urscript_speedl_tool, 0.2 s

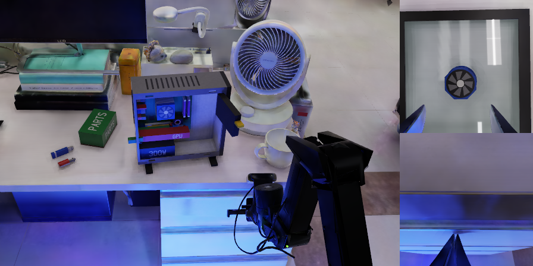R 190 775 645, -6 58 81, 100 1 7, 0. L -646 612 715, -3 93 36, 100 1 6, 65. Camera 699, 3 64 77, 100 -5 0

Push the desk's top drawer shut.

speedl(in_tool([-0.005, 0.001, -0.002, -0.01, 0.01, -0.01]), a=5) # right
rq_move(255) # right
speedl(in_tool([0.000, 0.000, 0.000, 0.00, 0.00, 0.00]), a=5) # left
rq_move(62) # left
